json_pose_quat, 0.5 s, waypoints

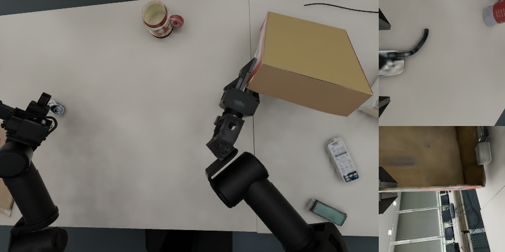R 572 -288 216, 91 -41 -11, 42 90 11, 7. L 499 424 71, 34 51 -79, 84 -55 0, 84. Camera 447 -197 739, -3 13 -99, -2 -99 -13
{"right": {"position": [0.572, -0.288, 0.216], "rotation": [0.660, 0.195, 0.718, -0.105], "gripper": 0.007}, "left": {"position": [0.499, 0.424, 0.071], "rotation": [0.153, -0.833, -0.449, -0.286], "gripper": 0.084}}

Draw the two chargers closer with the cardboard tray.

{"right": {"position": [0.546, -0.272, 0.223], "rotation": [0.641, 0.199, 0.734, -0.103], "gripper": 0.000}, "left": {"position": [0.498, 0.424, 0.071], "gripper": 0.085}}
